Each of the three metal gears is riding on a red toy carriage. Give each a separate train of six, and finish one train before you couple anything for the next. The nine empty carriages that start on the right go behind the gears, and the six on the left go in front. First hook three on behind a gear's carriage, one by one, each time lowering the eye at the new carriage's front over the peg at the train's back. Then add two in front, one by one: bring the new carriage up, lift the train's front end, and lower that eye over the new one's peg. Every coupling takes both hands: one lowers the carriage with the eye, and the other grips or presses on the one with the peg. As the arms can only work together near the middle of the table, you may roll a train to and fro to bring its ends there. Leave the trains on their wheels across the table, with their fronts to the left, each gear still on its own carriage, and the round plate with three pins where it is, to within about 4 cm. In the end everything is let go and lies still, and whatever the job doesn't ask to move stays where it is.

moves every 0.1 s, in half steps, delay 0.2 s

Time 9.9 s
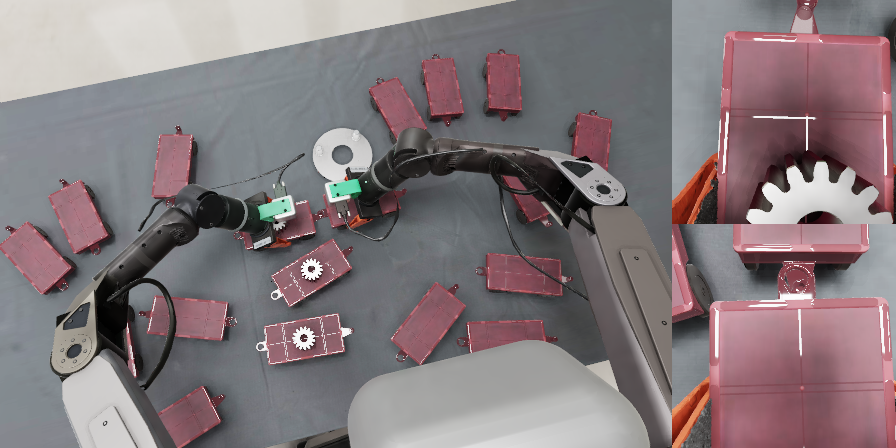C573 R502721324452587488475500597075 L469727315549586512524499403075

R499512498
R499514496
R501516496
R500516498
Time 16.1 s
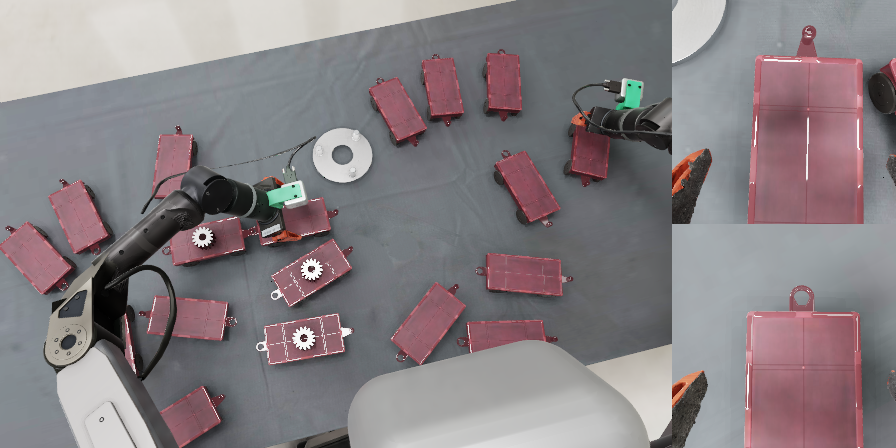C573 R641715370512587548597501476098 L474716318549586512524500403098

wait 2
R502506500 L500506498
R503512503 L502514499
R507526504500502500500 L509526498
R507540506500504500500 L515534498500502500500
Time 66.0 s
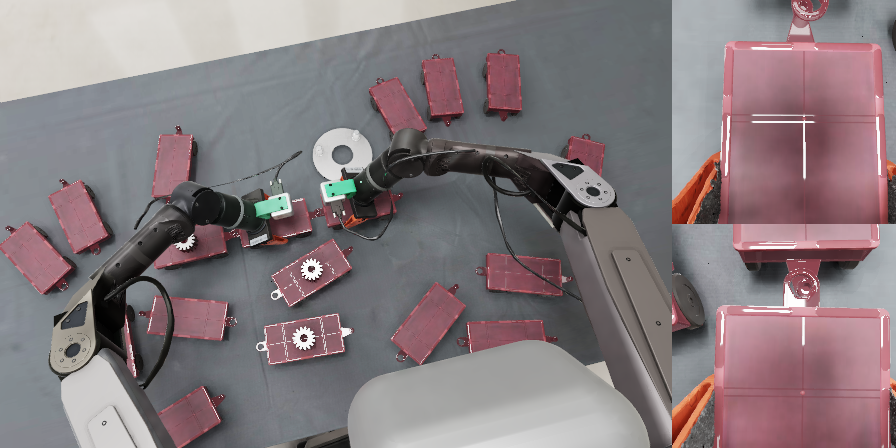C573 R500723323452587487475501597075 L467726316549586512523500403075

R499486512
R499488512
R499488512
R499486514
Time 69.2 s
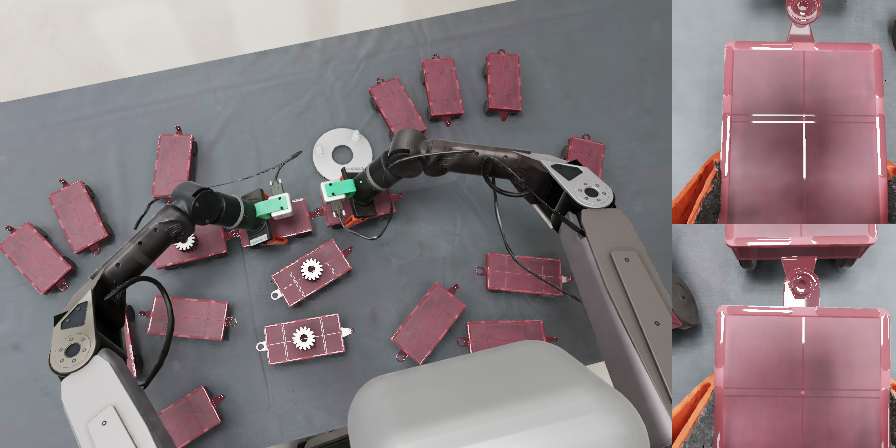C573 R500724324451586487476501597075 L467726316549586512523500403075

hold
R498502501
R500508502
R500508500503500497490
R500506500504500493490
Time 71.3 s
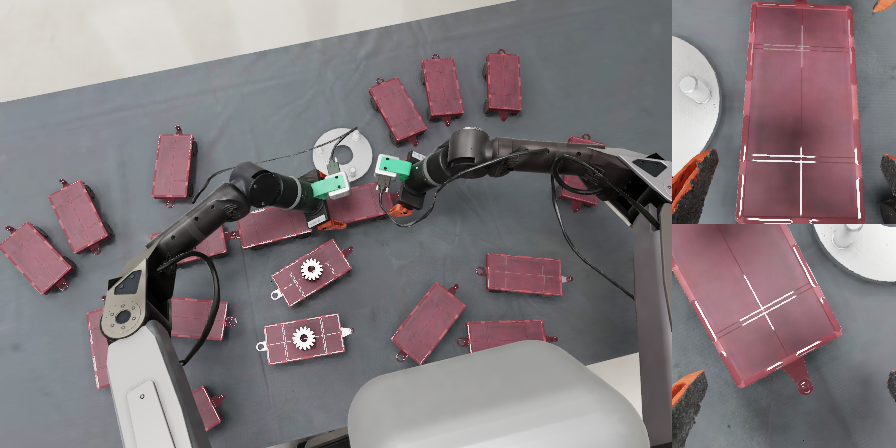C573 R532716332464592511531500595098 L500718325560579514523499403091

R662500538495562488500 L511482515
R662500538493562488500 L505482512
R660498537492564490500 L503482511
R660498537492564492500 L503482511
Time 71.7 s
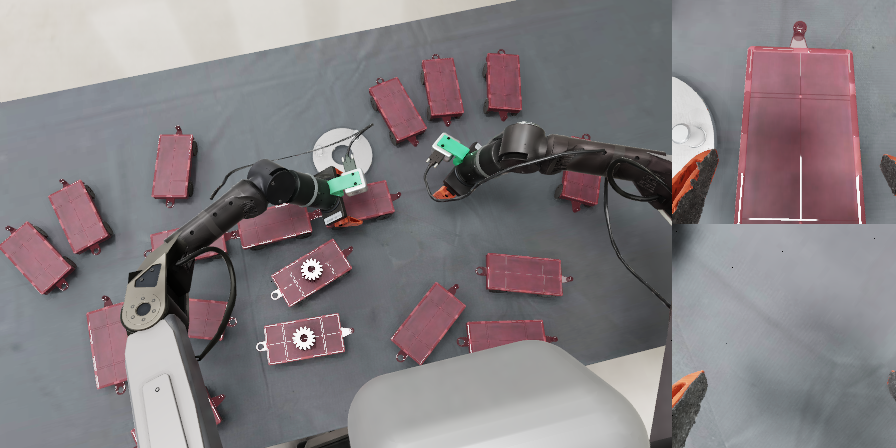C573 R561716339478596519567501574098 L506718326562578514523499403090

R660498535491564494500 L503482511
R659498533491564494500 L503482511
R657496533489564495500 L504486509
R655496532488564497500 L502490507
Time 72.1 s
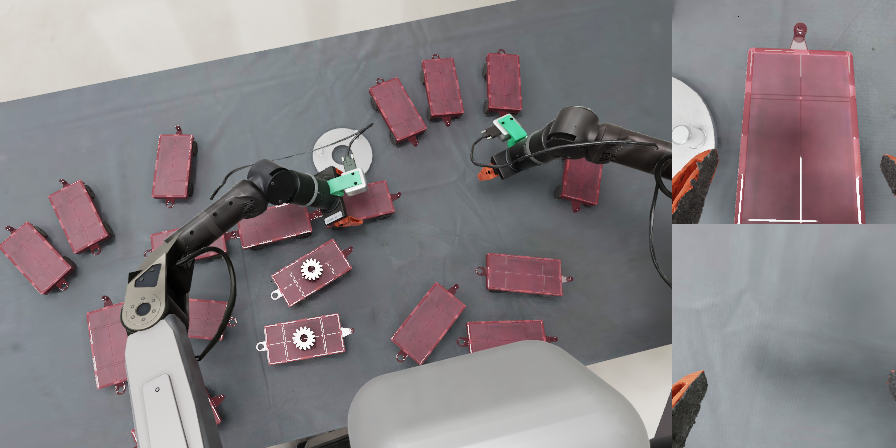C573 R590716346491598519592501539098 L507718326562577514523499403090

R650496533490564498500 L501492506
R645496532490562500500
R617496525492550500500
R594496521494540501500
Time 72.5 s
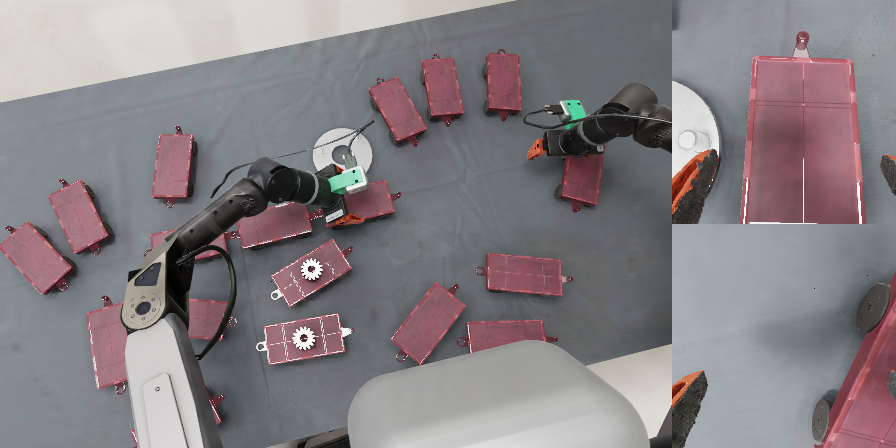C573 R618716352500599513600501497098 L507717327562577515524500403090

R551498511496522501500
R525500506498510500500
hold
hold
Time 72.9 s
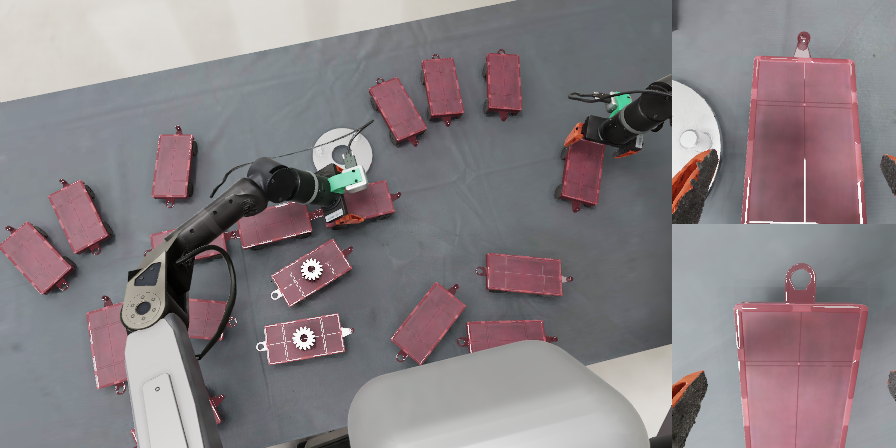C573 R635716355502600509596500473098 L507716327562577515524500403090

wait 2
L500506498
L499514498
R501510502 L497528495
R503518503500502500500 L496538493
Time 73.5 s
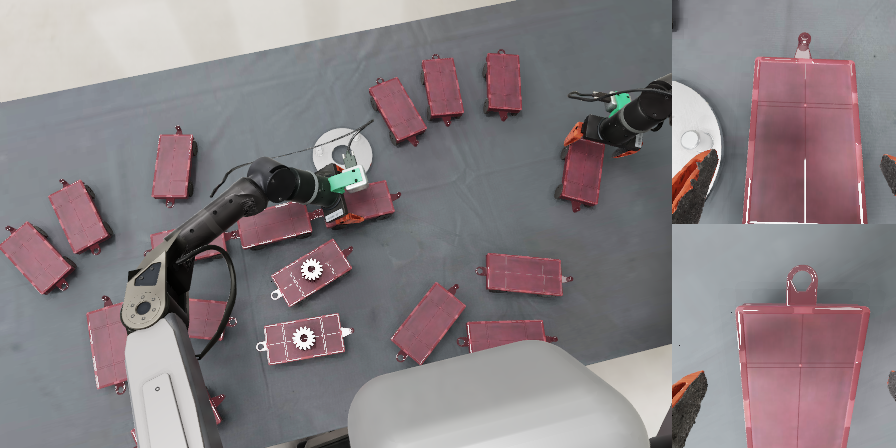C573 R635716356502600508596500473098 L507716328562577515524500403090

R503530503 L499546489
R501540502 L500544492
R500544500 L501532496
R498544500 L501524496
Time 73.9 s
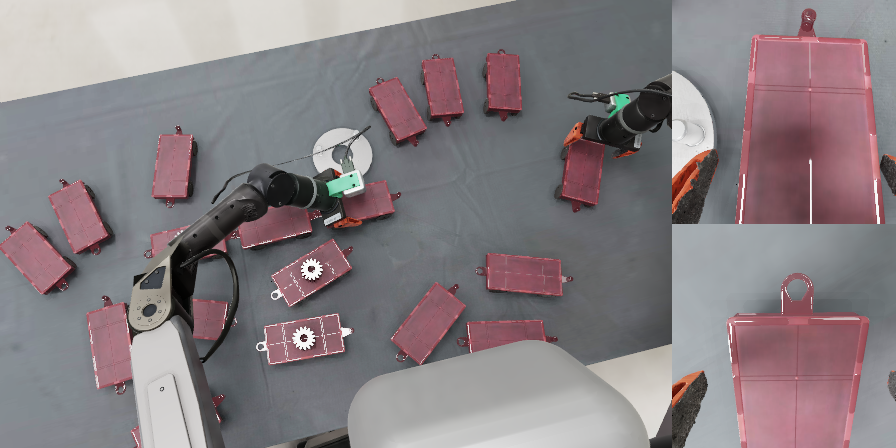C573 R636719357502600508596500472098 L506722327562577515524500403090

R499536498500502500494 L503514497498502500489
R497528497500502500494 L503510495498502500489
R499516498500500500484 L501508494498500500476
R500508498500500500487 L499508494500500500480
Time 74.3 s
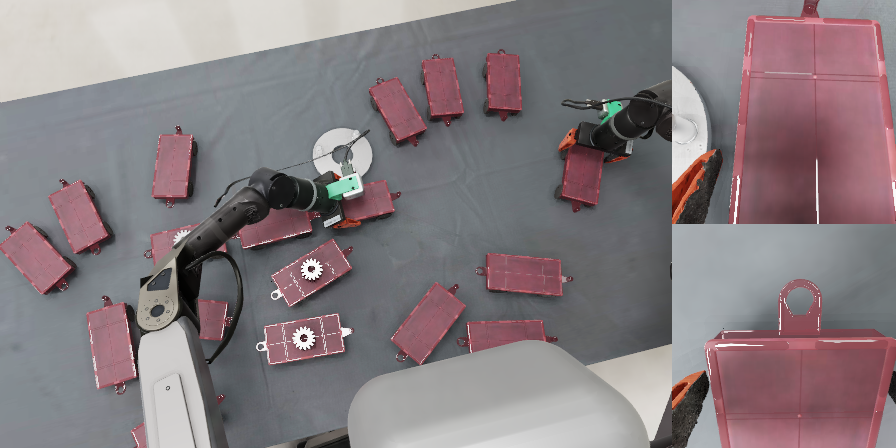C573 R636725357502600508596500471095 L506725327563576515524500403083

R500504500500500500475 L499506494500500502487
R500504500500500500480 L499506494498500500487
R500504500500500500488 L499506496500500500487
R500504500500500500488 L499506498
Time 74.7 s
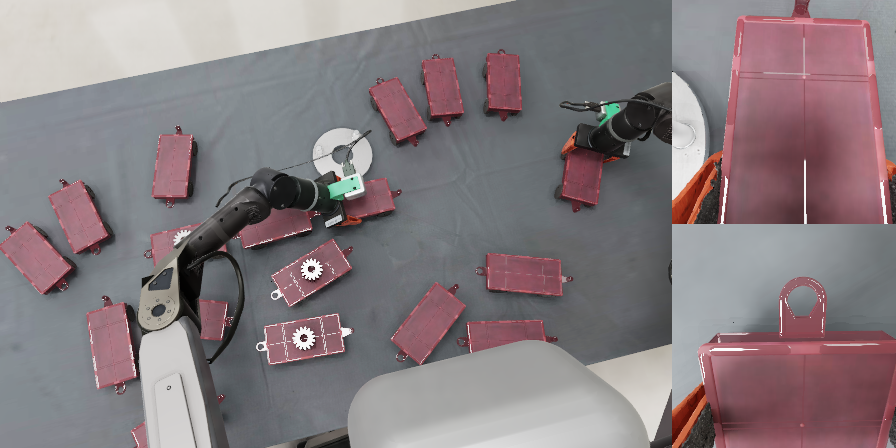C573 R636726357502600508596500471075 L507725327563576515524500403075

R500504500500500500488 L497506497
L497506495
L497506497
L499506498
L499506498
L499504498
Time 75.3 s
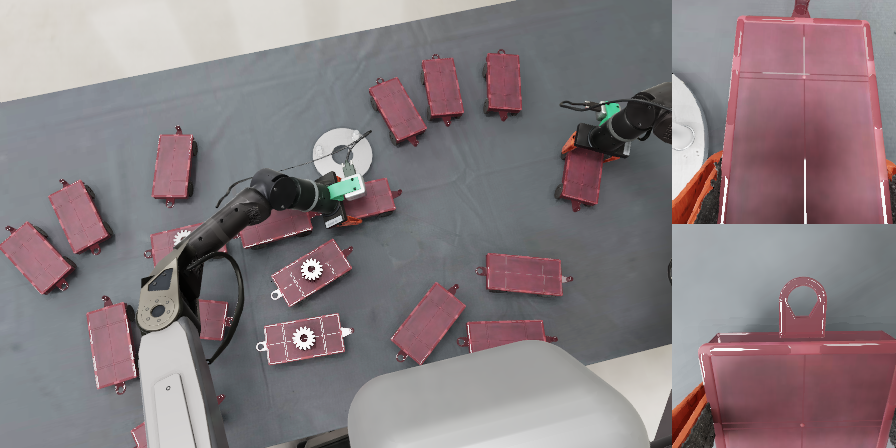C573 R636726357502600508596500471075 L507725327563576516524501403075

L500504498
L500504498
L500504498
L499504498
L500504498
L500504498
L500504498
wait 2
R499494498
R499484498
R485468494500490500490
R475450494500482500490
R446440493502462500490
R425436496504446501490
R399448492504430501490
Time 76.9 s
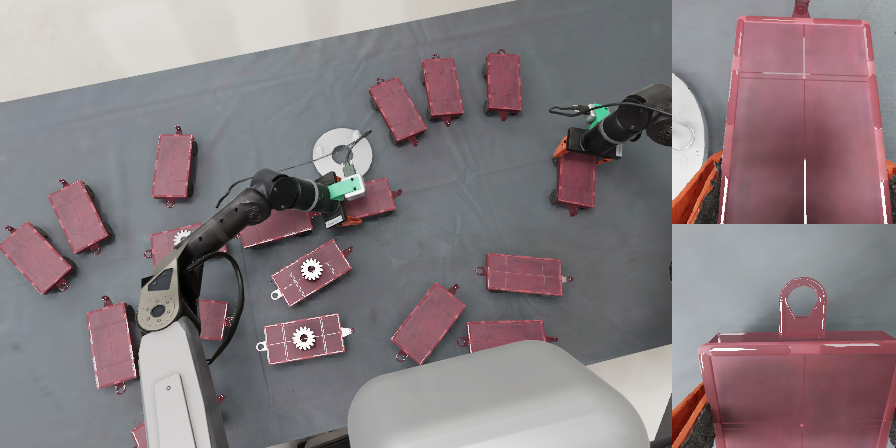C573 R630725354501600507598500483075 L507725327563576516524500403075

R385462488504422499490
R376470486504418501490
R364474485504416501490
R362474484504416501490
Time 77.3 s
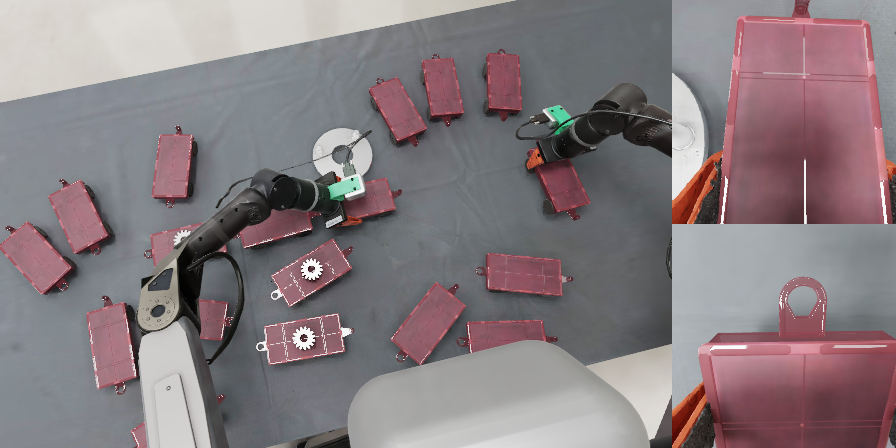C573 R610720349497600506594501533075 L507725327563576516524500403075

R362474484504416501490
R361474486504416501490
R359474486504416499490
R357474485504416499490
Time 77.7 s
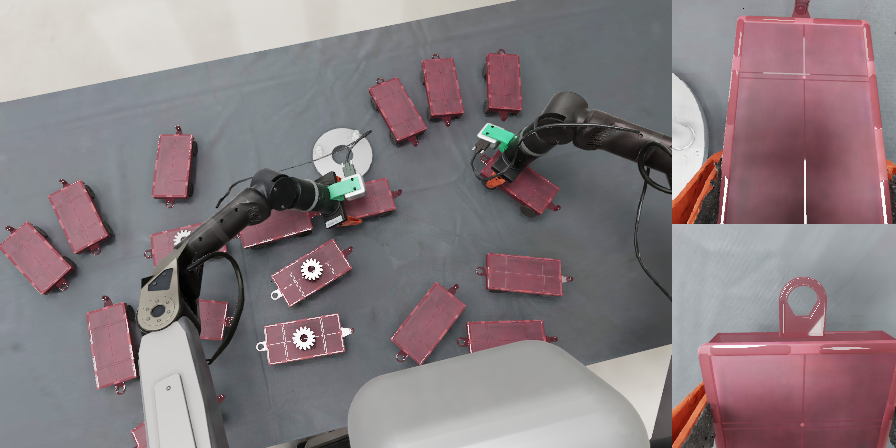C573 R587720344492600504564502577075 L507725327563576516524500403075

R355474485504414501490
R371474489504424501490
R385474492504434499490
R420478499504460499490
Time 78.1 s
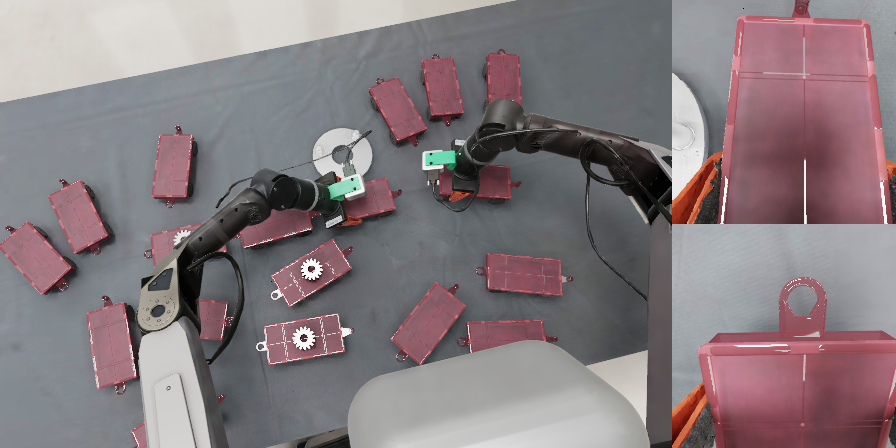C573 R558721338491600499501502600075 L507725327563576516524500403075

R444482503504482499490
R477488509504494499490
R497494512
R506496516
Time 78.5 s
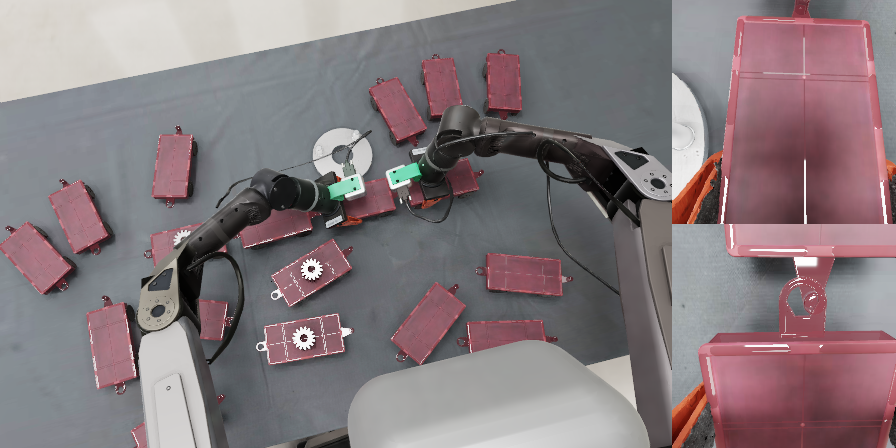C573 R543721335490599496476501597075 L507725327563576516524500403075

R506492516
R504486516
R504482517
R504480517
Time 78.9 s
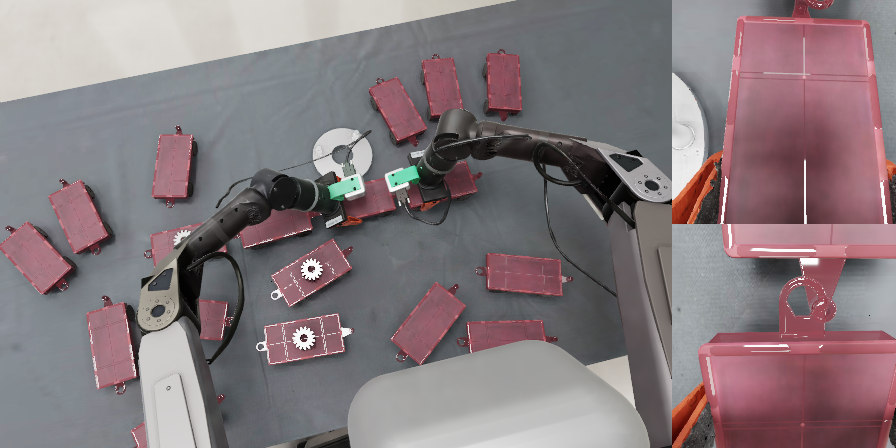C573 R543723334491600496476502597075 L507725327563576516524500403075

R504480517
R506480518
R505482514
R503486511
R504492507
R503496503
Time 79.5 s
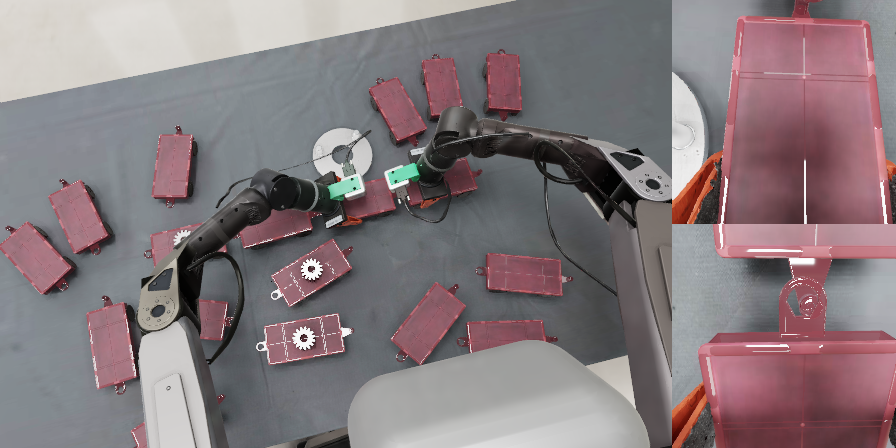C573 R542722336491600497475500597075 L507725327563576516524500403075

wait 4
R502500500
R504500501
R505502503
R507504504
R505508503
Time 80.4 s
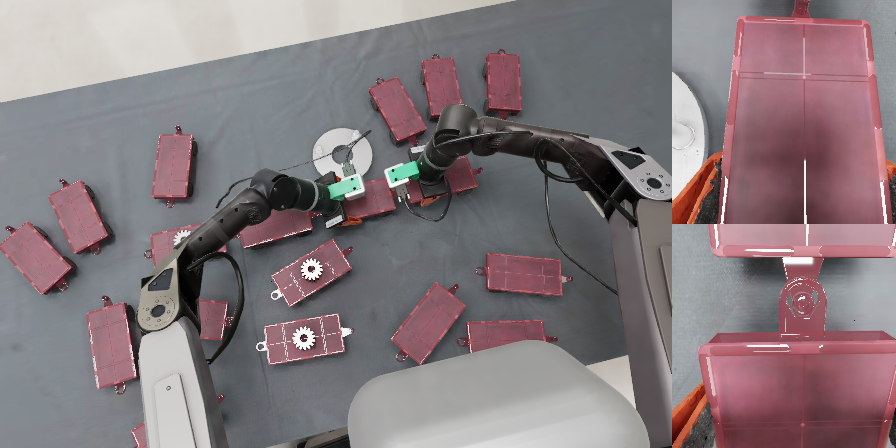C573 R542721336491600498475500597075 L507725327563576516524500403075

R504512501
R502514499
R500514498
R500516498
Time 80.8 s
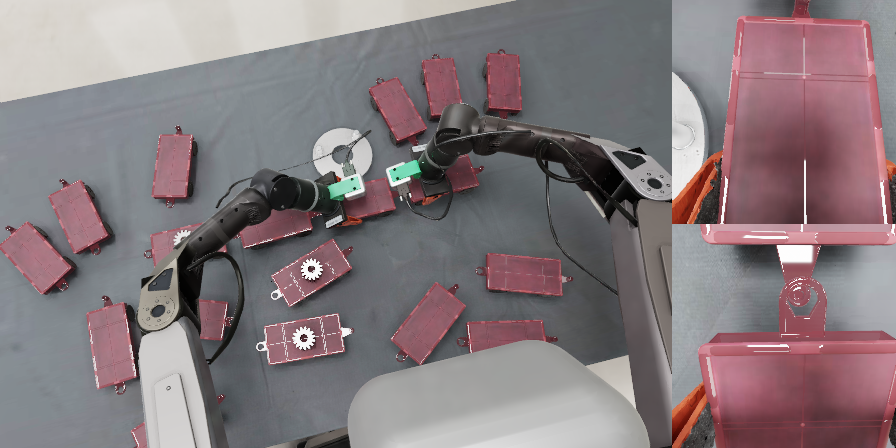C573 R543722337491600498475500597075 L507725327563576516524500403075

R499518498
R497514497
R497510497
R499508496
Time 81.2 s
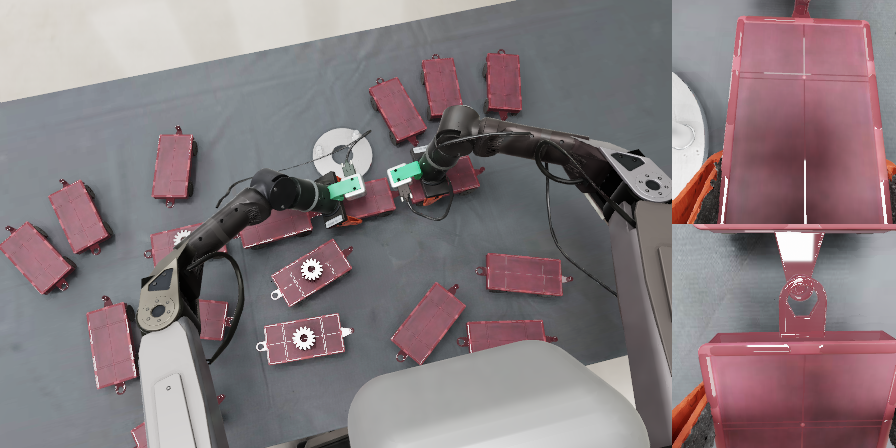C573 R544723337492600498476500597075 L507725327563576516524500403075

R499508496
R499508496
R499508496
R499508496
R499508496
R499508496
R499506496
R499504496
R499504496
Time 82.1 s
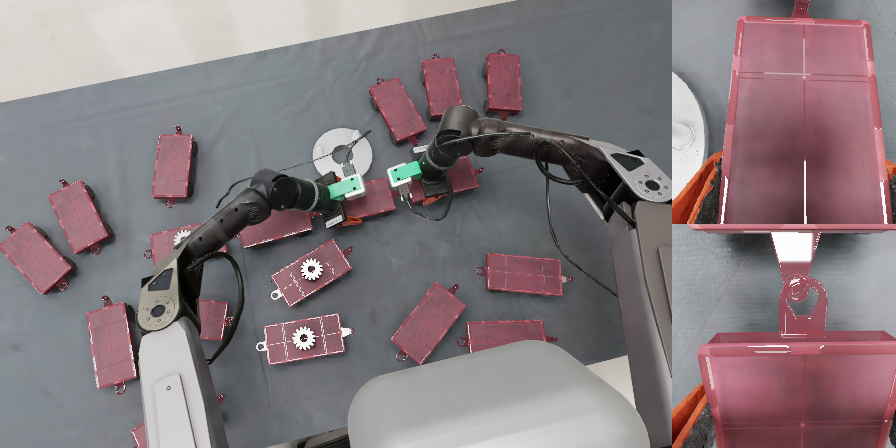C573 R544724338491600499476499597075 L507725327563576516524500403075

R499502496
hold
hold
hold
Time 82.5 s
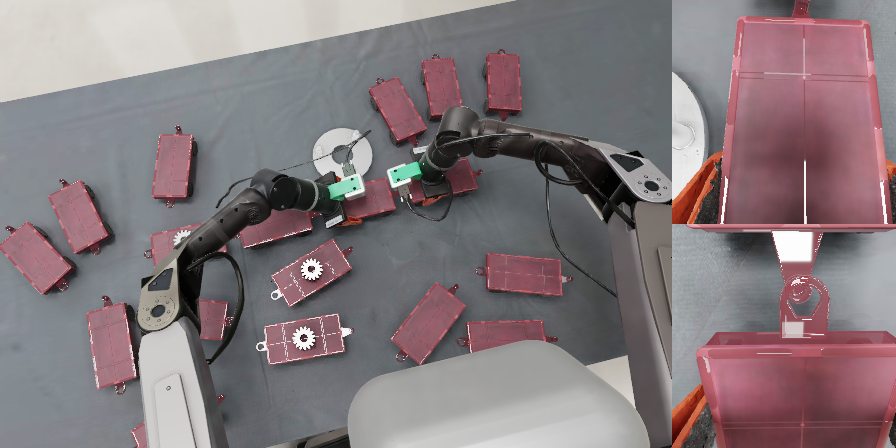C573 R544724338491600499476499597075 L507725327563576516524500403075

hold
R501498502
R501496502
R501496502
R500498502
R500498500
R498500500
R498502500
R498504500
R499506498
R499506498
R499506498
R500506498
R500504498
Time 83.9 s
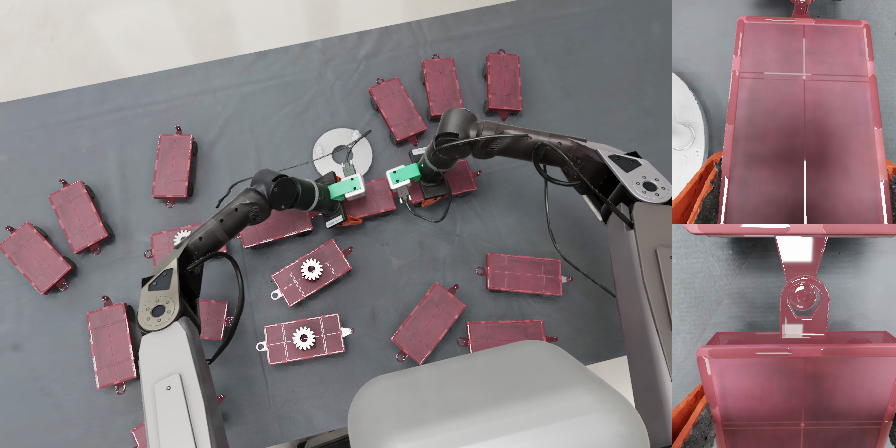C573 R544725337491600499476499597075 L507725327563576516524500403075

R500504498
R500504498
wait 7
R498502500
R498506500
R498506500
R498506500504500501490
R500504500
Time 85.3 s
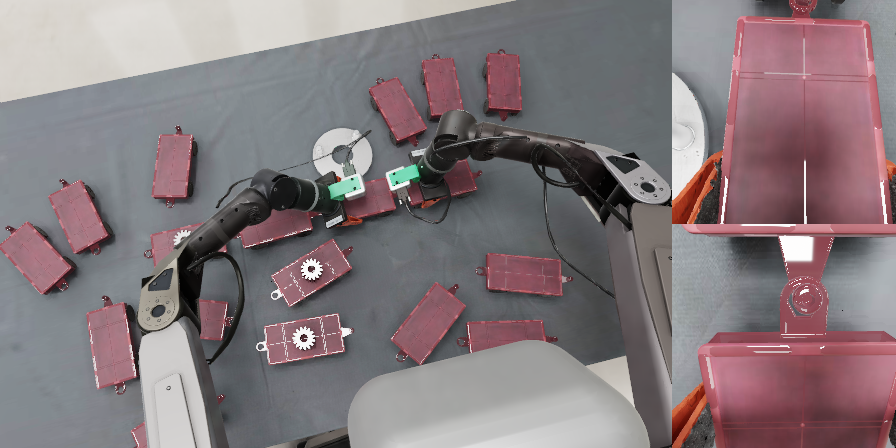C573 R544726337492600499476499597075 L507725327563576516524500403075

hold
L499502498498502500524
L499500498498502500525
R504504499 L503478503500500500517
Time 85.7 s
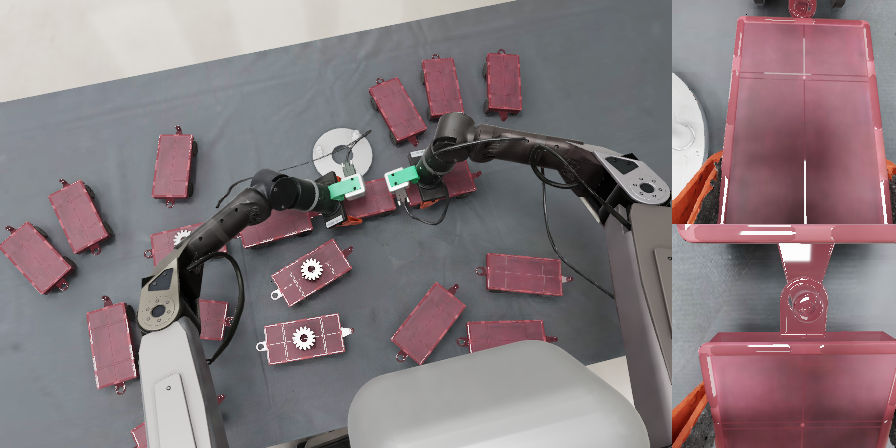C573 R543726337492600500476498597075 L507726327563576515524500403078

R508502500 L502450519
R523502506 L501438515
R535504509 L496432509
R554502513 L484420498
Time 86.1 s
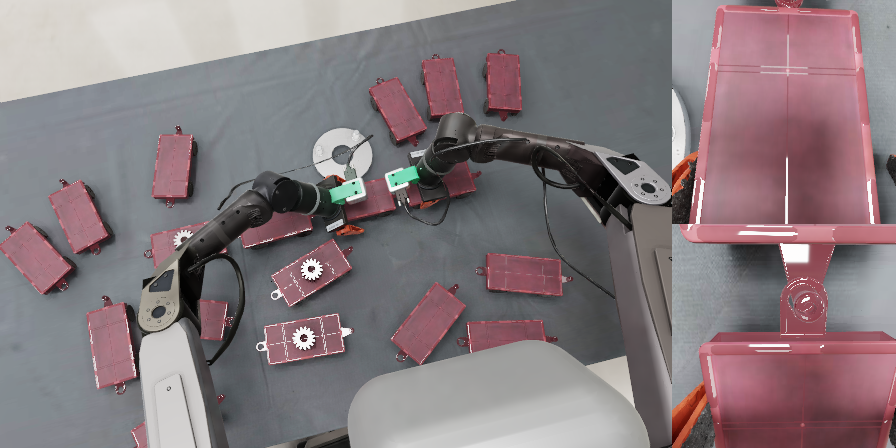C573 R543726337491600500476498597075 L507727325562577514523498403098

R574502518 L474416487504498501500
R602502527 L450426459503494503500
R624502533501504494490 L432432434503494503500
R641504537501506494490 L412450412501492502500
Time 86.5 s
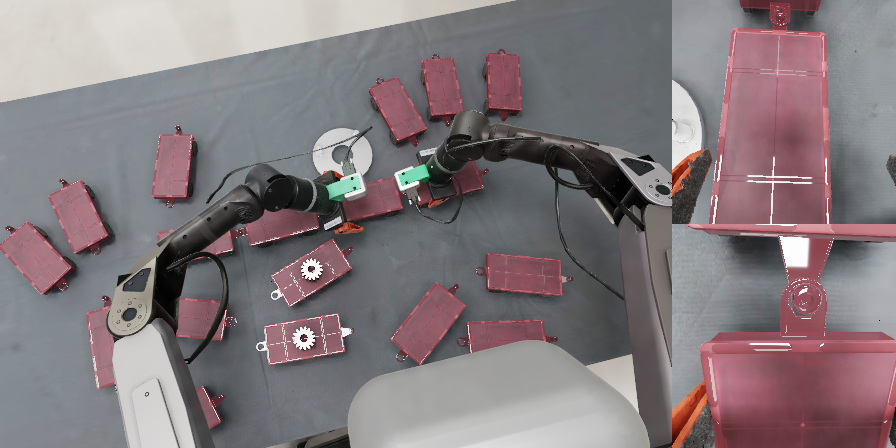C573 R549726338488599499473497596075 L505714321562577514525498403098

R647502538501508494490 L402464404501490504500
R651502539499508494490 L401476399501490506500
R651502537500508492490 L402484396501490506500
R648502536501508494490 L405490394501490504500
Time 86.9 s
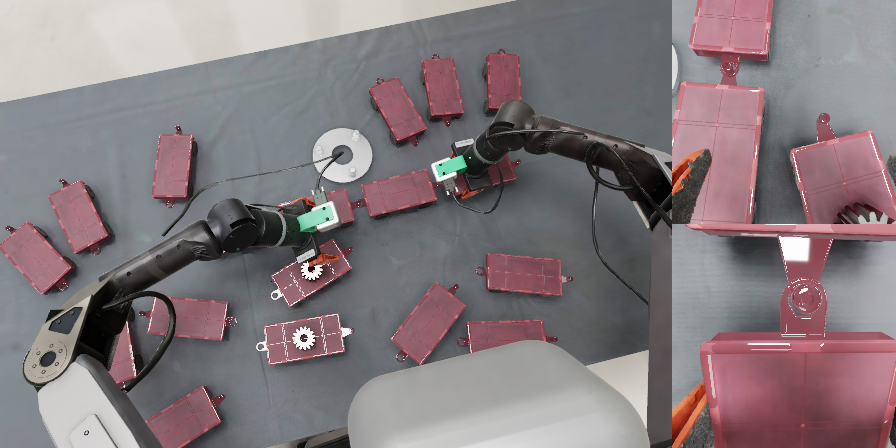C573 R568726343487599499472497596075 L491707303559579517530499405098

R644500534501506494490 L403492392499490504500
R647500532501508494490 L403490392499490506500
R645500530501508494490 L405490392499488506500
R639500528499508494490 L406490390499488506500
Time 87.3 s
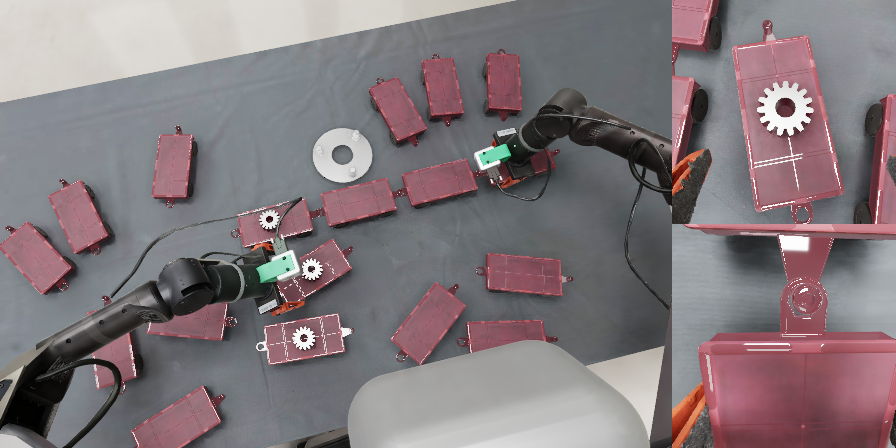C573 R591727350488599500472497596075 L474707281555581520535499406098

R633498527499506494490 L405490392499488504500
R616498522499506494490 L405492392499488504500
R603498517499506496490 L406492390499486504500
R582498512 L408500391499486504500
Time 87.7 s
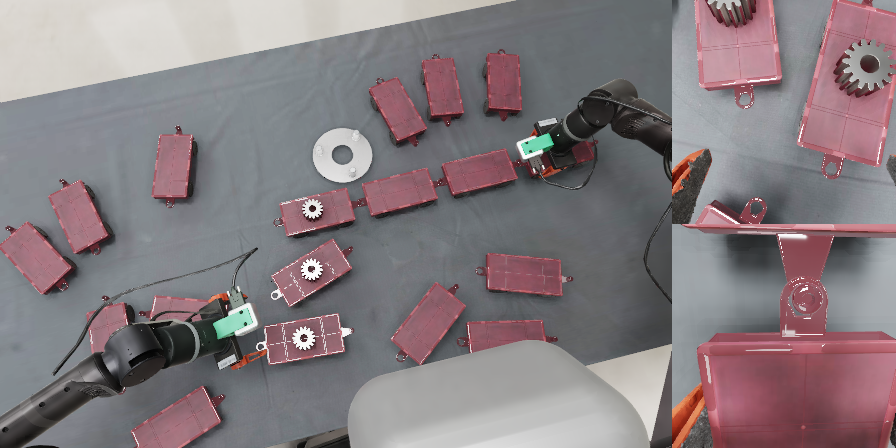C573 R611727355488599500473497596075 L459707261551583522540500408098

R566498510 L408508391497486505500
R542498506 L409518393497484505500
R528496505 L414522398499486504500
R514496501499500498525 L426526416497488503500
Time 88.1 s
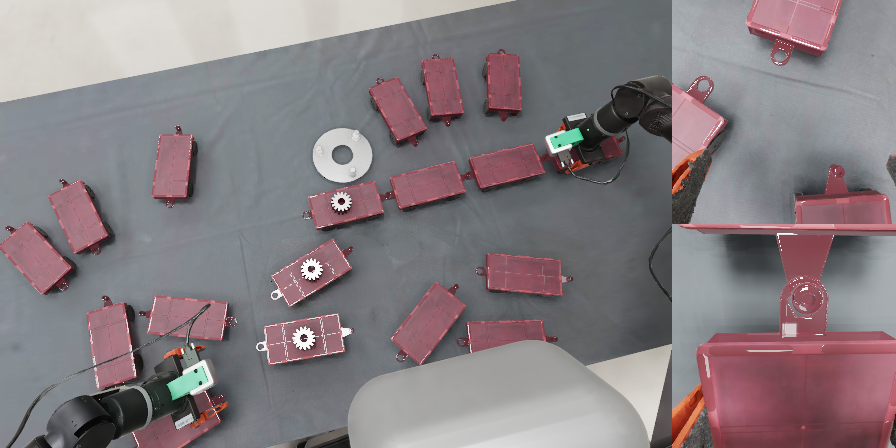C573 R626727358489599501475496597075 L442709239547585523546500411098

R508494500499500498525 L437526437497488503500
R502492500500500498517 L466518469500492500500
R499488506 L482512489502494500500
R496488507 L493504504
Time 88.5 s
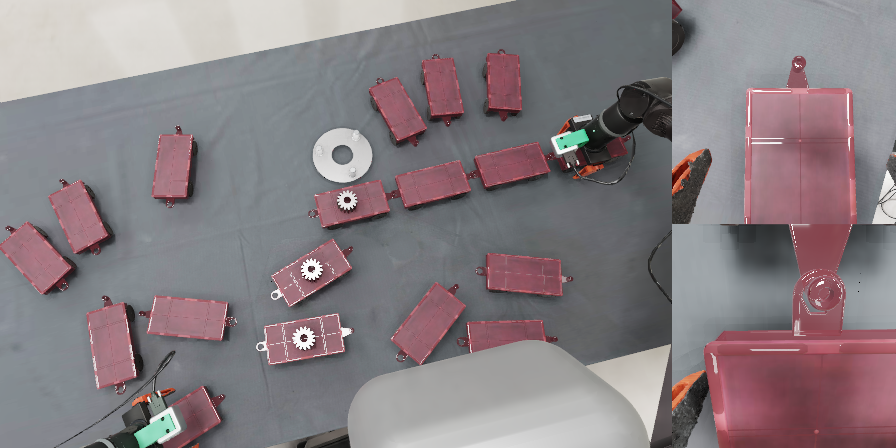C573 R630728358490600500476498597096 L428715220543587524551499414098

R502486507 L496498507
R501488506 L498494510
R499490506 L498494510
R501494502 L498494510
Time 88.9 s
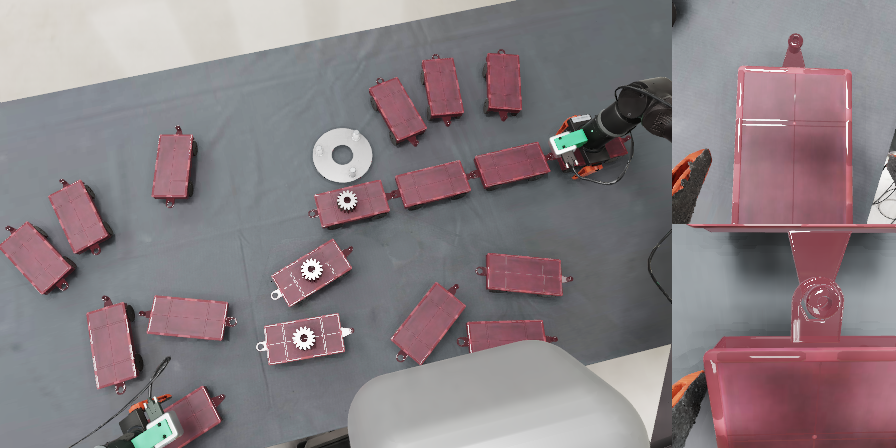C573 R630728358491600500476498597098 L426717218543587525553498415098

L498494510
L498494510
L499496506
L499498504
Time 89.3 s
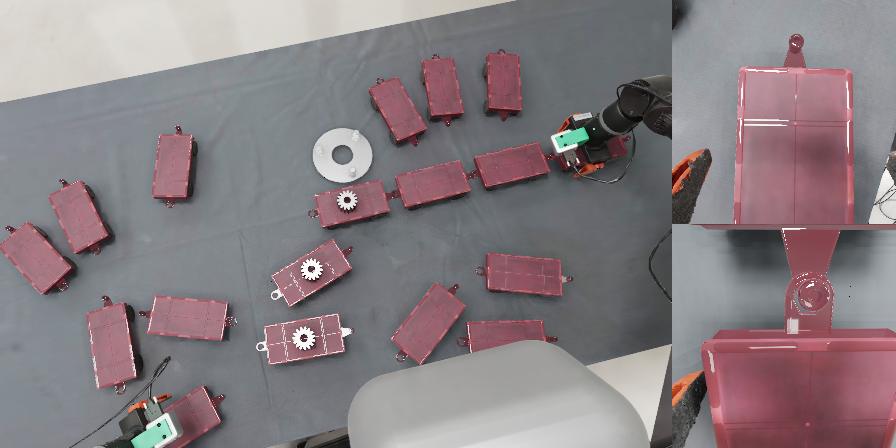C573 R630727359491600501476497597098 L426717218543587525553499415098

hold
hold
R500490500 L500506502
R498482500 L500514500
R484464498500500502500 L500526498
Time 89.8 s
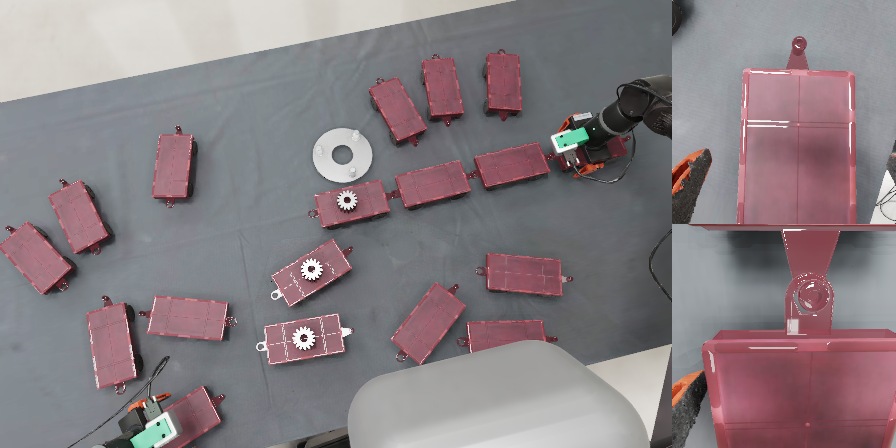C573 R630726358491600500476497597098 L426717219543587526553499415098

R470452495 L503536497
R437448489501498506500 L502540499
R412448480500498510500 L504542499
R385464472499498512492 L507534498499500498494
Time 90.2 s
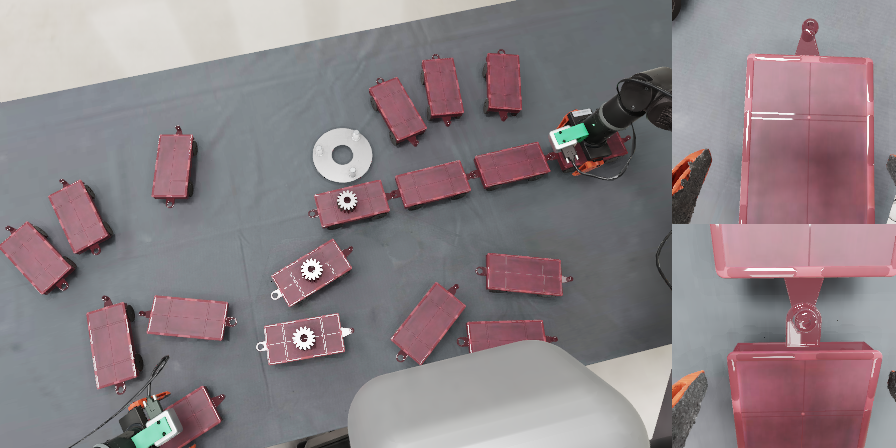C573 R624720357490599499477498597098 L424722219542587527554500416098

R371476470499498512492 L509524498499502498494
R362490466497494514495 L506514499498502500484
R358496467497494514500 L504508499498500500487
R348500466497494514500 L505504497500500498474
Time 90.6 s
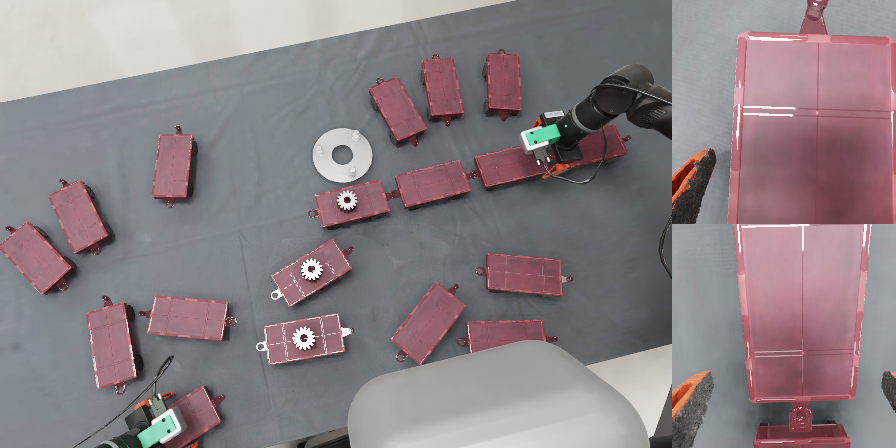C573 R606714352484599497478499598091 L424727219542587527553500415093

R344502466497494514500 L505504497500500500480
R344502464496494516500 L503504497498500500487
R343502461496494516500 L505504497498502500487
R343504459497494514500 L502502499500502500487
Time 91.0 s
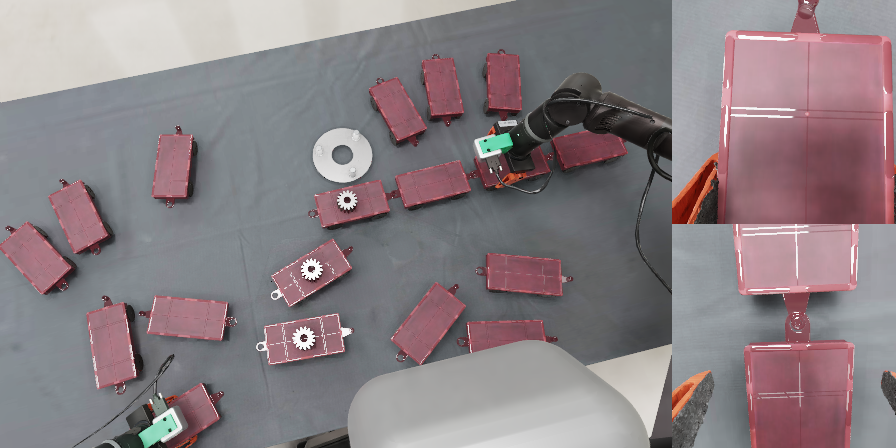C573 R577713345474597495478499598091 L425727219542587527554500416075

R342506457497494514500 L502502499
R342506455497494514500 L502502499
R343504453497492514500
R343504453494492515500
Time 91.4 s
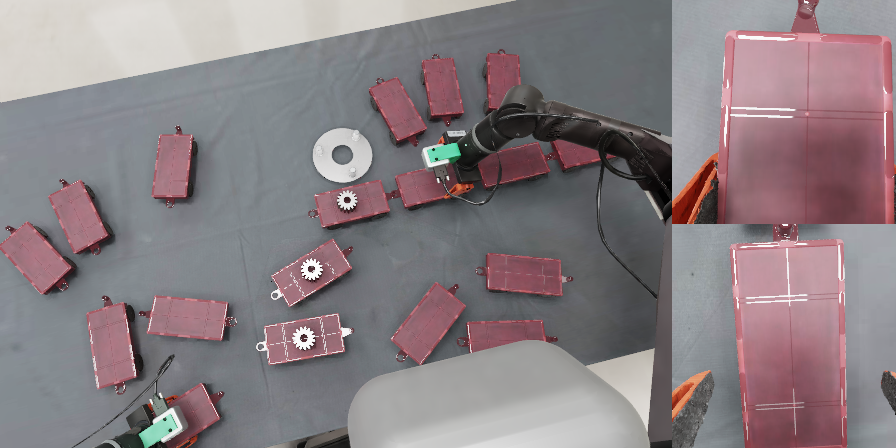C573 R549713339466594493479499598091 L425727219542586527554500416075

R341506452494494515500
R347506454495496513500
R349506452497494514500
R372504458497494512500
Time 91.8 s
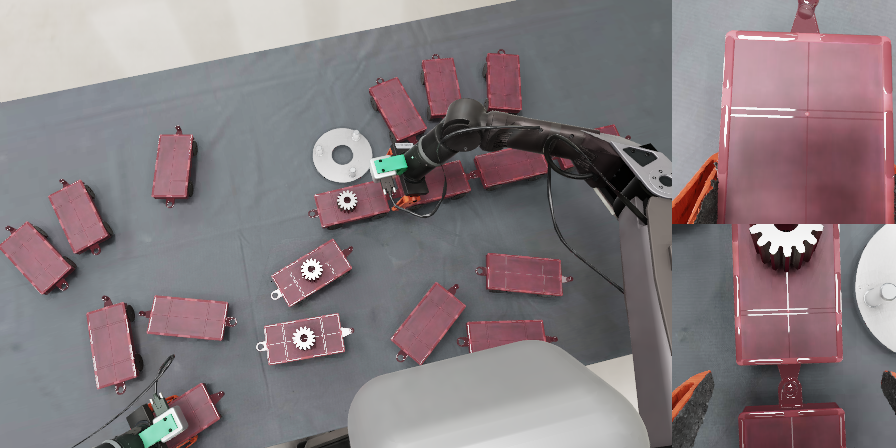C573 R522713332458590491478500598091 L425727219542586527554500416075

R396504462496496509500
R434504474497498505500
R461504482
R482504491
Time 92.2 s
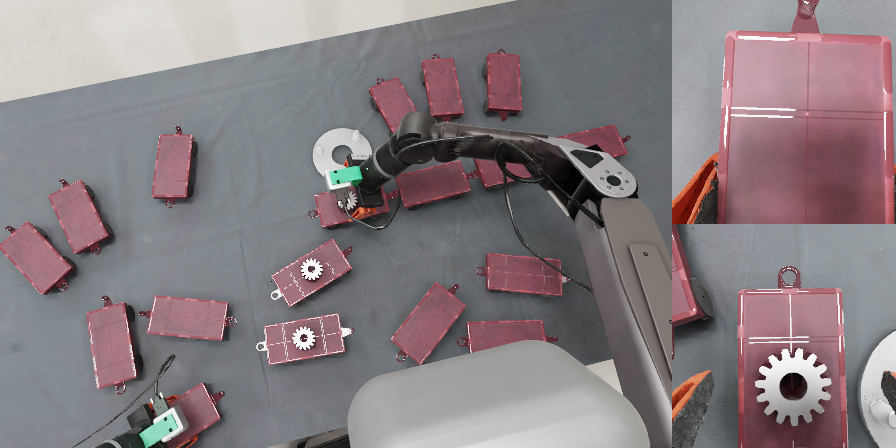C573 R503713327453587489477500597091 L425727219542586527554500416075

R491504496
R493504496
R493504494
R493504494
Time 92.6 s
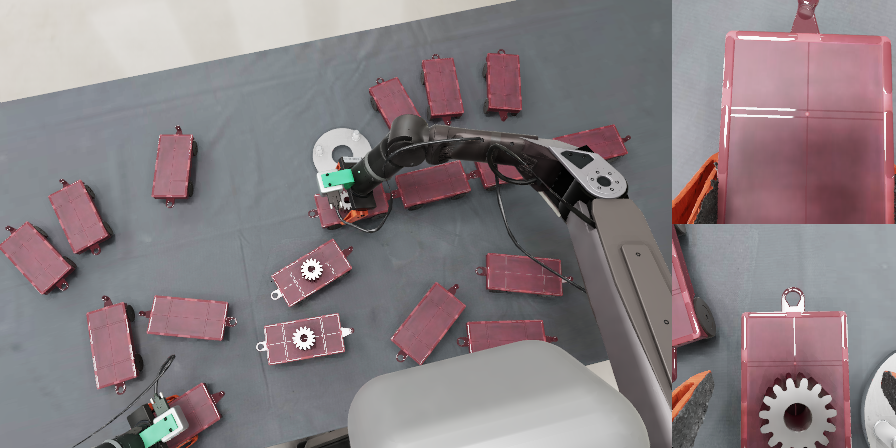C573 R499713325452587488476500597091 L425727219542586527554500416075

R495502495
R497502497
hold
hold
hold
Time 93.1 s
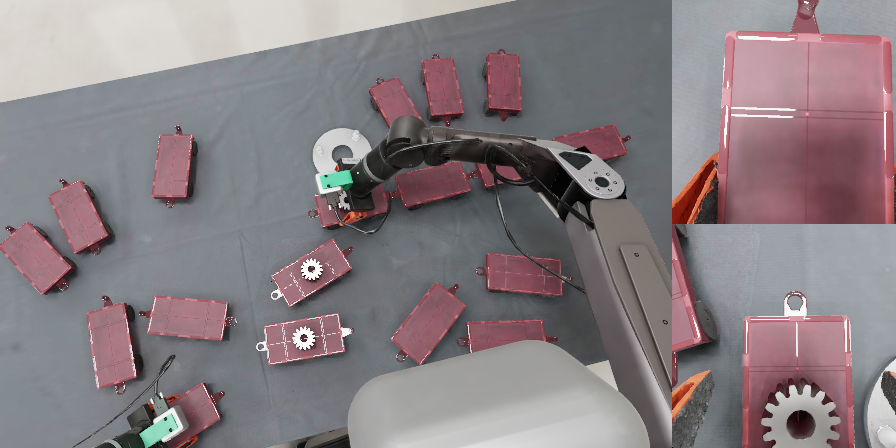C573 R498713324452587488476500597091 L425727219542586527554500416075

hold
L500492498
L500482500
R500510500 L503460513
R500520500 L506442532500500500490
R499534498 L513428571504500499490
R499540496 L523426592504504499490
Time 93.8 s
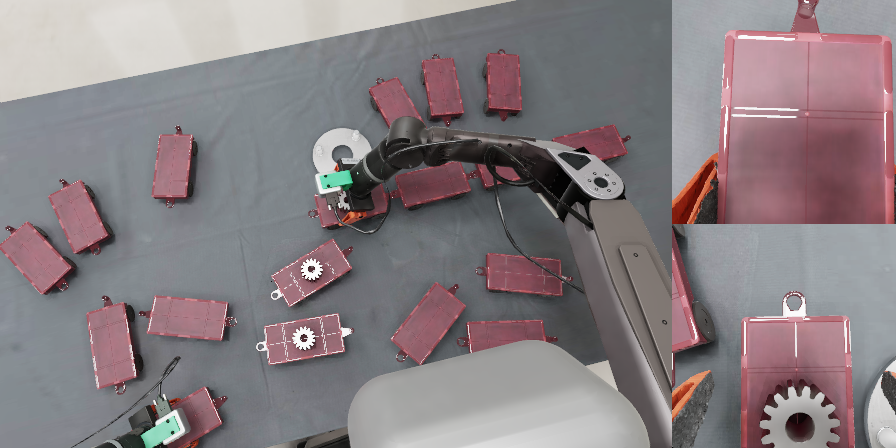C573 R498714325452587488476500597091 L426726218543587523550498414075

R498542493 L535430616507508498490
R499540494 L545438625507510498490
R499530496 L548458629505510497490
R499522496 L547472627505510497490
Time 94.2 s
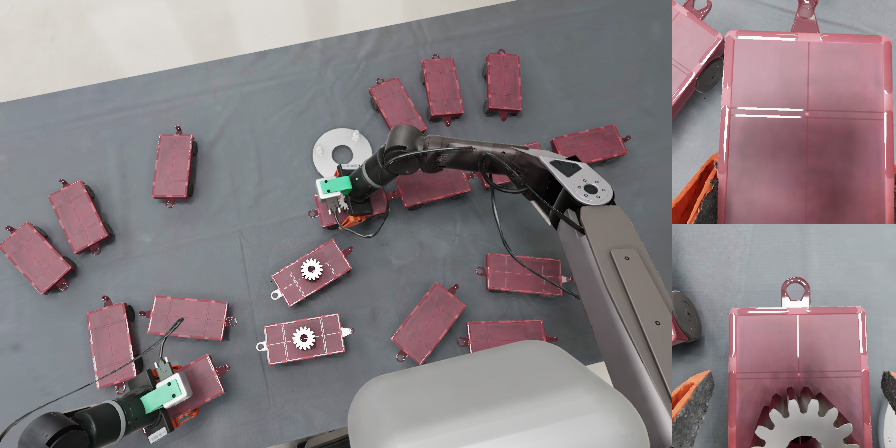C573 R498721325452587488476500597091 L430712235543588521547498412075

R499512498500498500490 L549482627505512495490
R498504500500498500490 L549486625503512495490
R498500500500500500476 L547488625503510497490
R500500500500500500480 L549486627503510497490
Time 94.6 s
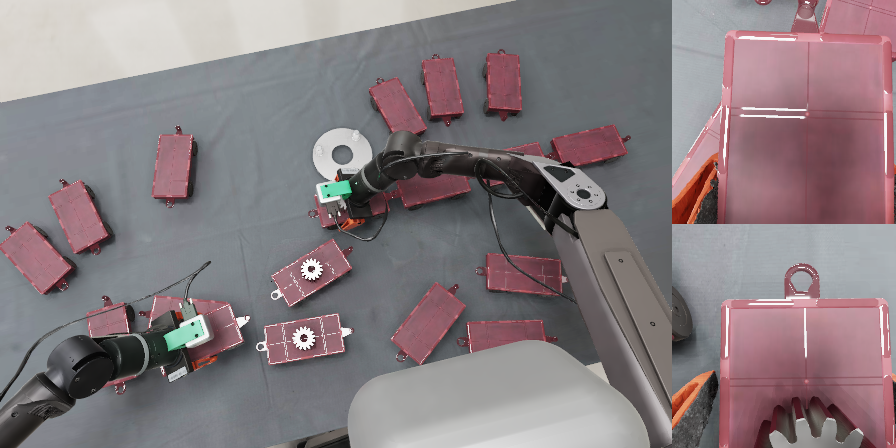C573 R498725324452587488476500597086 L437709256545587519541499409075

R500500498500500500488 L549484625503510497490
R500500498500500500488 L549484625505510497490
R500500498500500500488 L549494625505510497490
L547504625503510497490
